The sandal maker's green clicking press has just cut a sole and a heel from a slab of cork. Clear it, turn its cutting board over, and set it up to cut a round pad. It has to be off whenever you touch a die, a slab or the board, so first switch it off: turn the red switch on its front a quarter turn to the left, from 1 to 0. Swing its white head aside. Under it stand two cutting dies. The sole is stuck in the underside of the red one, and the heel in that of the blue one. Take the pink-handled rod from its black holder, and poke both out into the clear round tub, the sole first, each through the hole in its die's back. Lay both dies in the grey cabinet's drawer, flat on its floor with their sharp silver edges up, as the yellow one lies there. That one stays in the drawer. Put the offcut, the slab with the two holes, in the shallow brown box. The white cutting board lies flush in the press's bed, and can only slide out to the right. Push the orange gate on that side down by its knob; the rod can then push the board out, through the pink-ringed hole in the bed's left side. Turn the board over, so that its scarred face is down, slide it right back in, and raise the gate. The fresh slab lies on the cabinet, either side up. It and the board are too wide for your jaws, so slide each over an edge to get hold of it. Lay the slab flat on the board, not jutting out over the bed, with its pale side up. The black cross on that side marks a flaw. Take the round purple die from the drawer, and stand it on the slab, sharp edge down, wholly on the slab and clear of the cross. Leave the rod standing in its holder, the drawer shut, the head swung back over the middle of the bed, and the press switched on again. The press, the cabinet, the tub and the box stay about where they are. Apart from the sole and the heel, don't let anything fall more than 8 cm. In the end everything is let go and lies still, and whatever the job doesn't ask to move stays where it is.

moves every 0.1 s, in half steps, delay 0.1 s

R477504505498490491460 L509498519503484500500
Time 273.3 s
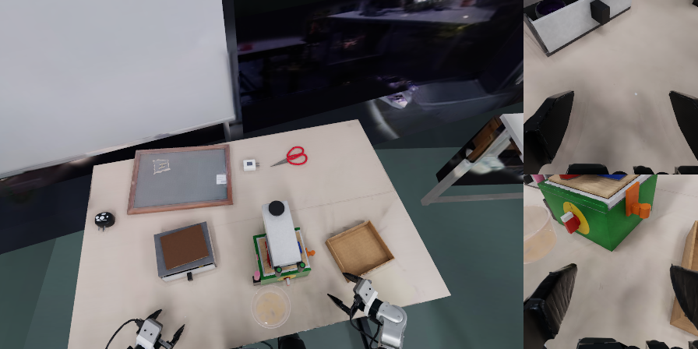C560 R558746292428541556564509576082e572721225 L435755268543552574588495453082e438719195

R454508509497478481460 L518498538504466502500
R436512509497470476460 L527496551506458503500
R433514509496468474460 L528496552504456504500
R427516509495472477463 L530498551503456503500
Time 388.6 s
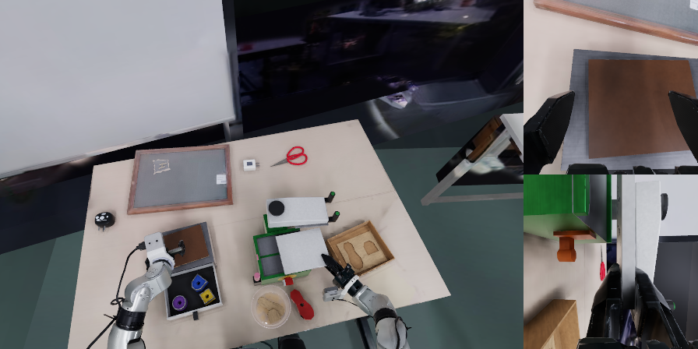C560 R547738311434509575498400510008e575700249 L429735318489569571595486529081e421709245

R497510503 L499522511500498500500
R495520507 L498542521
R492524510499500499493 L496548520
R491526508 L495544512e518534508
R488518508 L507530507e518534508
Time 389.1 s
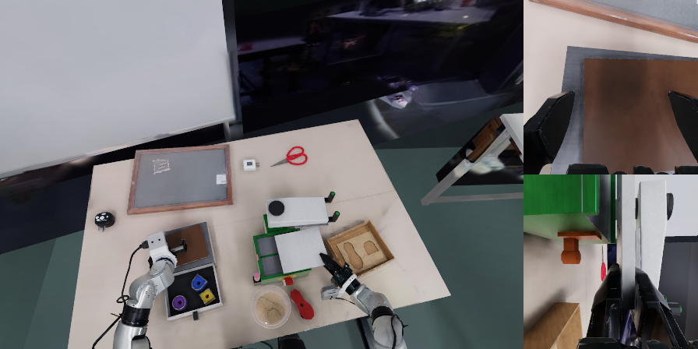C560 R546740313434508575498400509008e574702250 L429741320489569571594485530081e423712246

R487512512 L512522505
R490508509501502499493 L518508505
R490506509506502500493 L534506505
R491508505508502503493 L545506505
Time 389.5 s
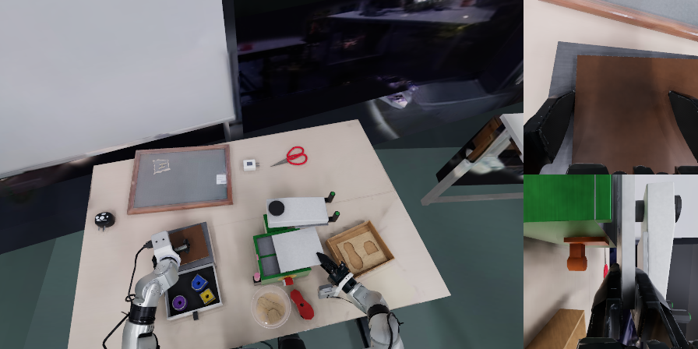C560 R544742314434509575497400509008e573704251 L431744322487569571594486531081e426716248

R491512502511500503493 L549506504
R491508502508500500493 L537506502e522522512
R491506502506500500493 L535506500e522522512
R490506501506500500493 L534508499
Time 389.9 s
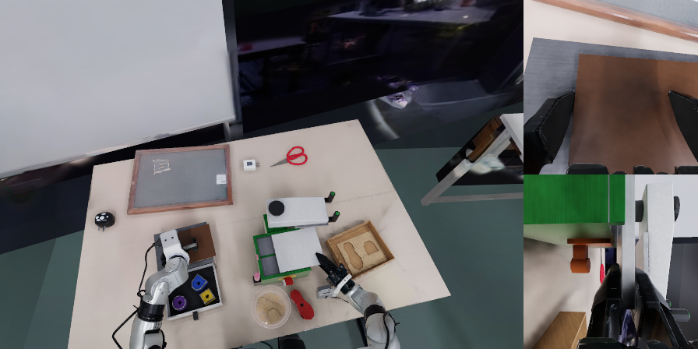C560 R544743314434504575499400504008e572707252 L437744323486569571594486531081e429719251

R490508501506500500493 L531506499
R493506501 L526506498
R492504500 L526506498
R490502498 L527506500
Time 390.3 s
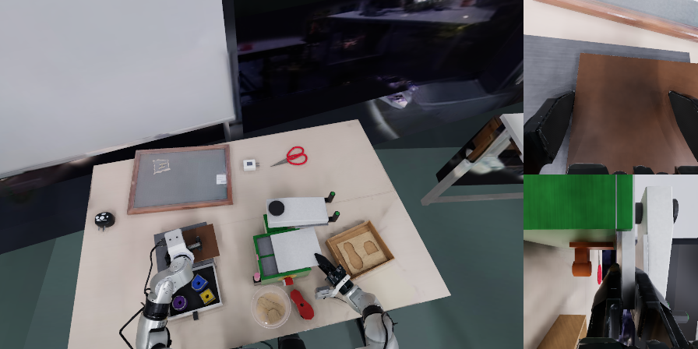C560 R543744314434502575499400501008e572708252 L440744323486569571594487532081e431721252

R487502498 L531506502
R487502498 L531506502e521516511
R489502497 L530506500e521516508
R492502497 L521506497
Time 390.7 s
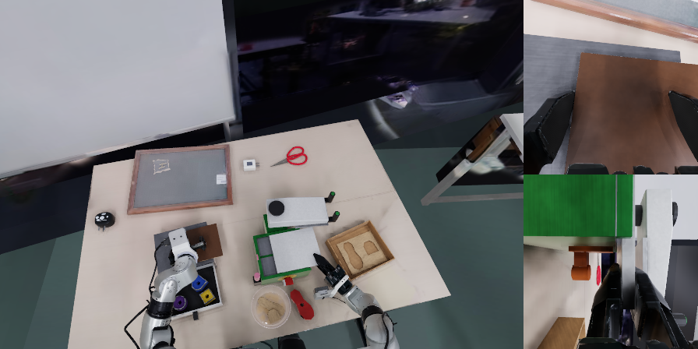C560 R542744313434502575498400501008e572707251 L443744324486569571594486532081e433722253

R493504498 L513508496
R496504498 L513508496
L513508496
R497504500497500503519 L513508496
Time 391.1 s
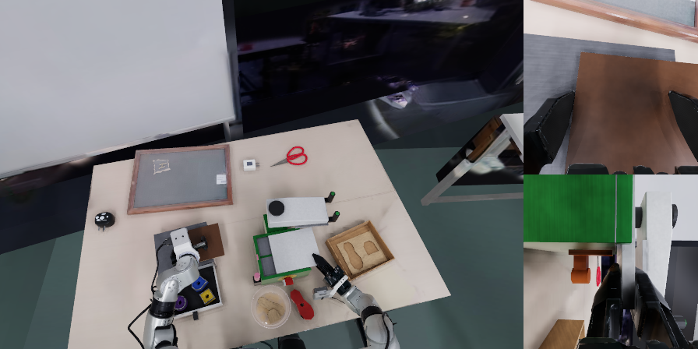C560 R541744313434502575498400500008e572707251 L444744324486569571594486531081e434723254

R499504499499500501519 L513508496
R499502499499500501515 L511506498
L510506496
L507506496
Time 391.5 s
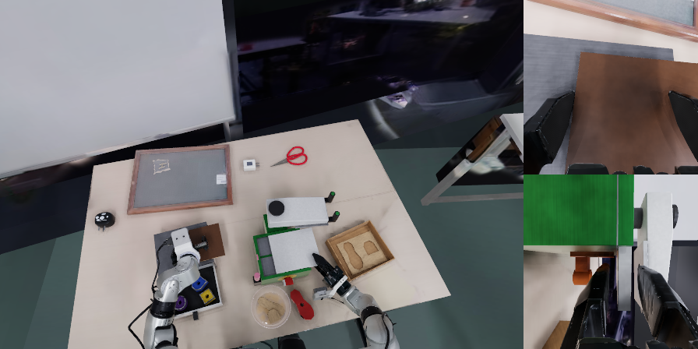C560 R541744313434502575499400501026e572708251 L444744324486569572594487531081e434723254

L506506497
L503506497
L503504497
L503504497
L503506497
L503506497
L503504497
L503506497
L503504497
L503504497
R518500481 L500478494500502500500
R535500461 L495450491501502501500
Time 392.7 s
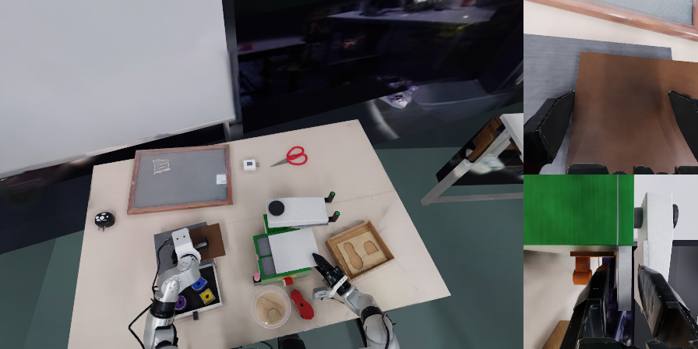C560 R542744313434502576499400501026e572707251 L445744324487569571595487530081e434723254

R541500452492498500500 L508444488515510505500
R533502456483494502500 L518444490531516507500
R522504477473494503500 L529458487536522510500
R513506494464494502500 L527458491540522512500
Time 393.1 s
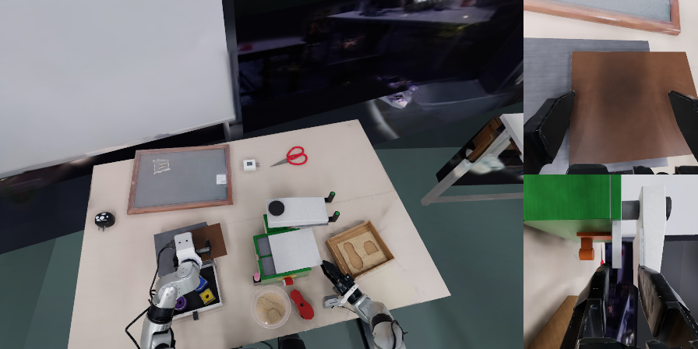C560 R549743307435505576499400506026e575704248 L449739320494565576597486519081e433724251

R512504511460496501500 L529458490542522513500e499524460
R513504515459498502500 L529460490542522513500e501522456
R513504515459498502500 L529458490545522514460
R511504515459498502500 L529462490543522515460
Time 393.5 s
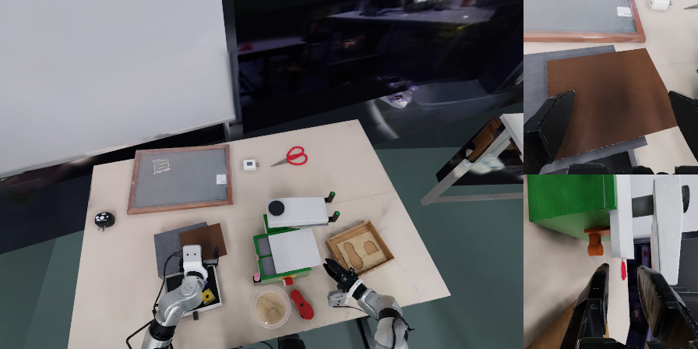C560 R551743308433521571499404528026e575701250 L456736317505548588599489501074e432728243

R508502509473498503500 L533462489543522512467
R506500503487500501500 L536462489543524512486
R504502499496500498474 L520468495538528554495
R503500500499500499474 L507472502533530597500
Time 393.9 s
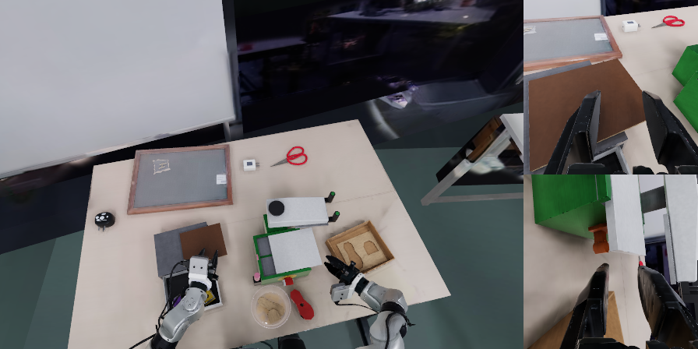C560 R552744310432531566500409542020e573702253 L462734314516530594599499484035e431728236

R487500509500500500487 L498480504531530623500
R472500517 L499488501528530626500
R458500513 L496494501527530629500
R459500505 L496492501529530627500
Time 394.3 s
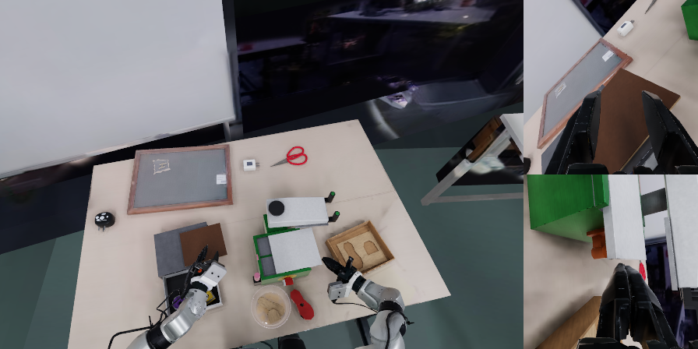C560 R549744311432531566500410543000e573701253 L463731314517527595570565469035e424718241

R458500498 L496494501529530627500
R453500496 L496496498526530627500
R462498497 L504518486517514582500
R472496499 L514530477511500533500
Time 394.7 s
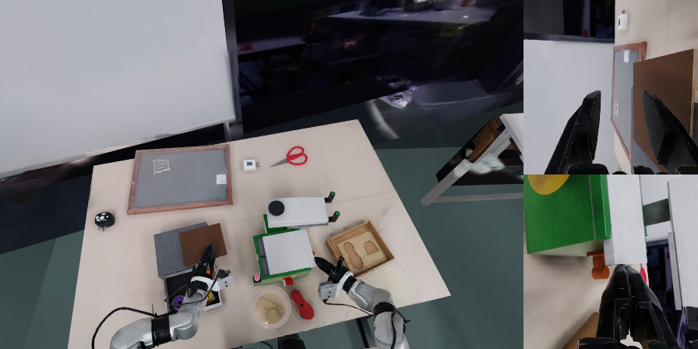C560 R542744311432532566500410543000e574699251 L464731315517526595501597474035e423707250

R480496499 L520532474507492502500
R484494501 L513510485511490498500
R489494502 L504494496511494498500e513532494
R489494502 L503494500510496499500e509524492
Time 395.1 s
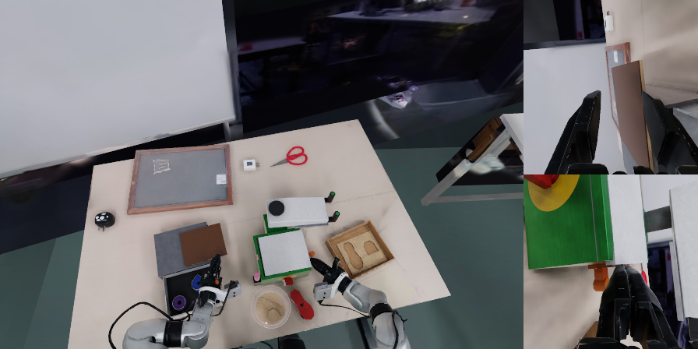C560 R539745310432532566500410543000e575698251 L468740309514528595496596472035e427714253

R490494501 L500492506508496500500
R490494501 L503494506507496499500
R490494501 L500498503
R490494501 L501498504504496499500
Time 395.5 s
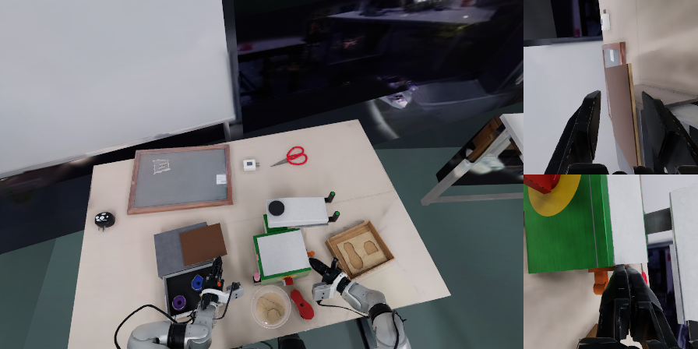C560 R539745310432532566500410543000e575697251 L469742308511529595497596471035e429718252

R489494502 L501498504506496500500
R487494501 L501498504504496499500
R487494501e503506494 L498496504
R489494499 L500488506506500500500
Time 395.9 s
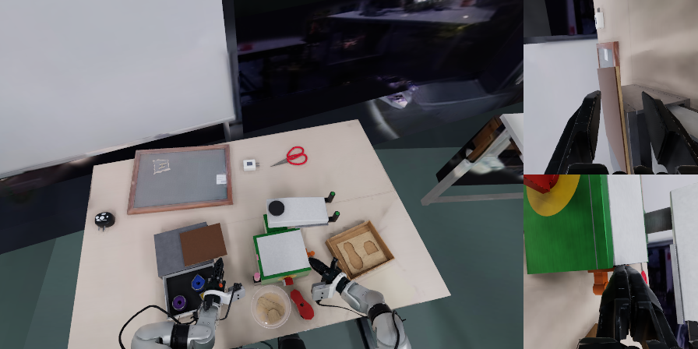C560 R538745310433532567500410543000e575697250 L469744308510531595498595469035e430720252

R489494499 L498484507508500500500e500506492
R489494499 L498484507508500500500e499506493
R489494499 L498478510511500501500
R490494498 L502476511510500499500
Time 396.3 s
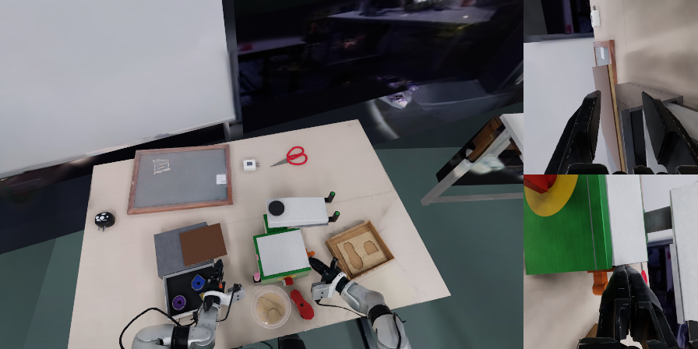C560 R538745310434532568500410543000e575698250 L469745307509532594497595468035e430721251

R490494498 L501484507507500499500
R490496498 L498490504
R492498497 L499496501
R492498497
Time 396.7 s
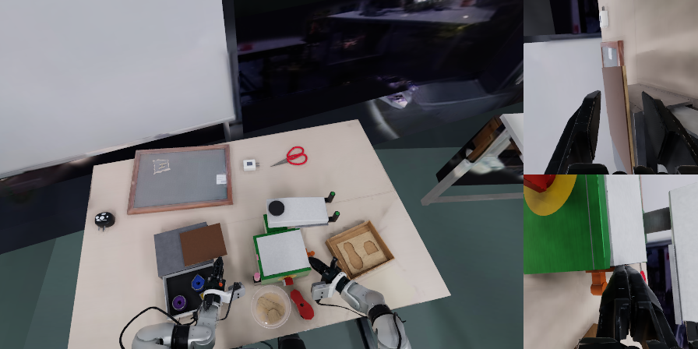C560 R538744311433532567499409542000e575698250 L469743309509528596498596472035e431721251

R492498497
R493498498
R519498497
R547498495498500504500
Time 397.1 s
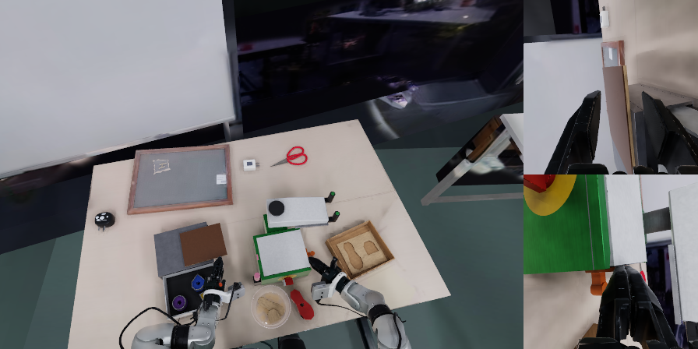C560 R538744311433531567500409542000e575698250 L469743309509528596498596472035e430721251

R555510496487508509500
R561524502477518513500
R545530502471524518500
R535532503469526520500
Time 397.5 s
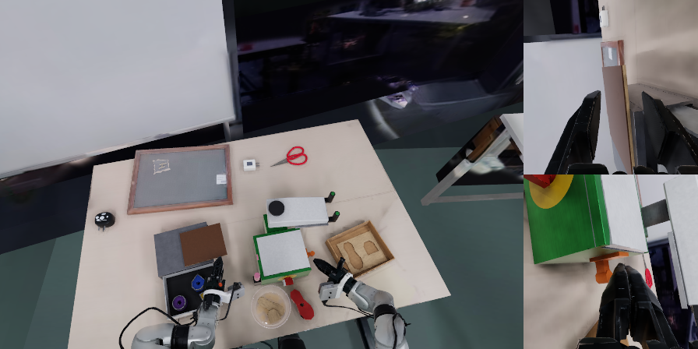C560 R543745309431531566508413549000e575701250 L469743308509528596498596472035e430721251

R530532503468526518500
R525534504466526520500
R524534503466526520500
R527534503468526518500
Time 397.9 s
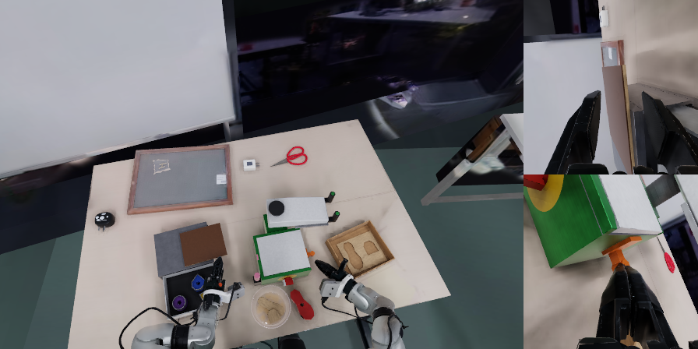C560 R545749310434534567526426562000e574704250 L469743308509528596498596472035e430721251

R525536501468526518500
R523538501466526520500
R521538502466526520500
R520538504466524520500
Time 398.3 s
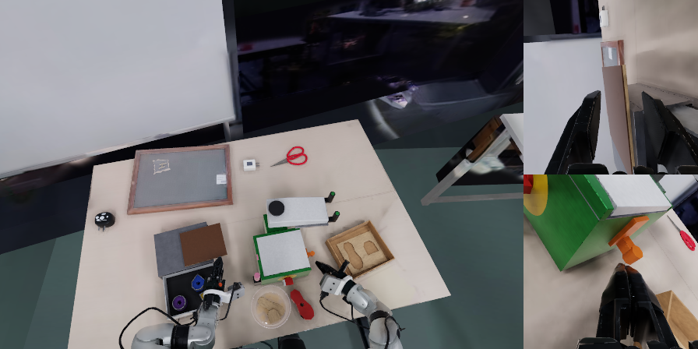C560 R546754310437537569543443570000e573706250 L469743308509528596498596472035e430721251

R520530501475518511500
R517522504484514503500
R512518508490510498500
R507518510492508500500
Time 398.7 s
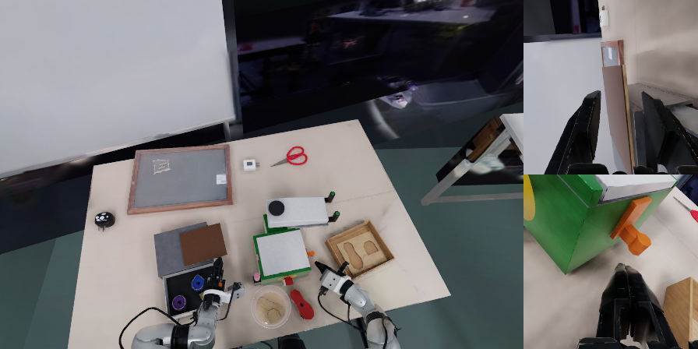C560 R546757311439539569553455572000e572708250 L469743308509528596498596472035e430721251

R505516512492506500500
R508514512493506498500
R514512512494508497500
R515512508496506496500
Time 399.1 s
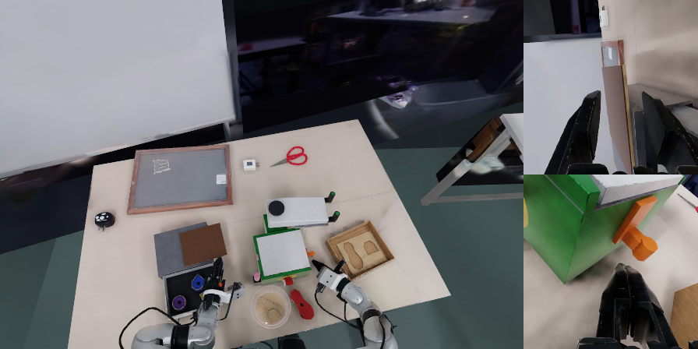C560 R544758312439540568555459573000e571709251 L469743308509528596498596472035e430721251

R517510504496506496500
R518508502496506496500
R517506501496506496500
R517506501496504496500
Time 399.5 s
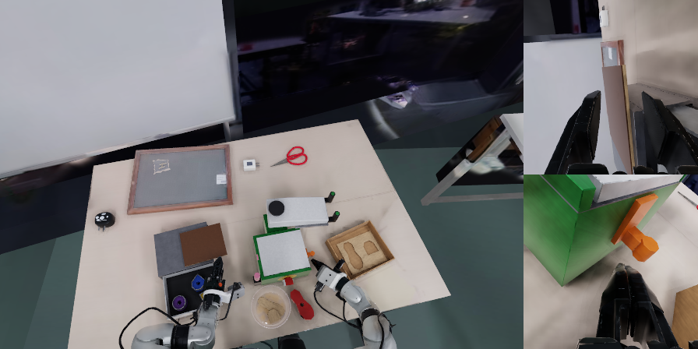C560 R543759313439540569555459573000e571710252 L469743308509528596498596472035e430721251

R517508501497504494500
R514508501
R510506499
R504504499
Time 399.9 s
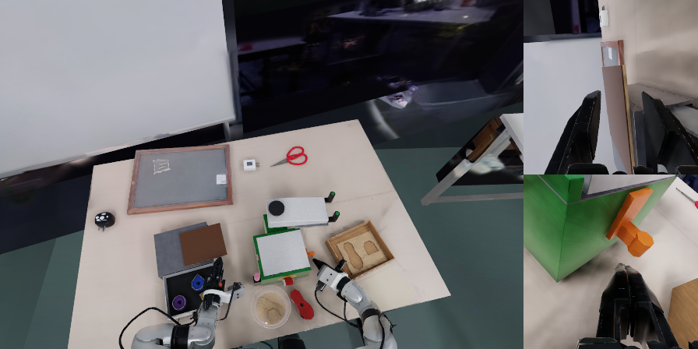C560 R545759313441542569556459572000e571709251 L469743308509528596498596472035e430721251

hold
hold
hold
hold
